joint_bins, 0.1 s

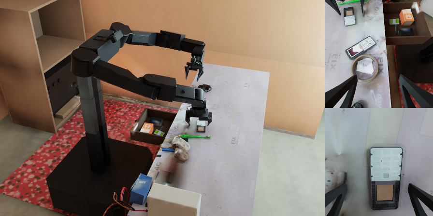R joints -77 -2 92 -19 -30 72 21, 586 -34 23, 1 19 -98, 98 21 5, 98. L joints 61 -50 -58 63 63 -83 -37, 460 264 132, -1 -71 -70, -100 1 0, 68. Camera 900 -1533 1167, -28 78 -56, 94 33 0

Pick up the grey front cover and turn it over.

128 128 129 129 129 128 127 253 128 128 128 128 128 128 128 174
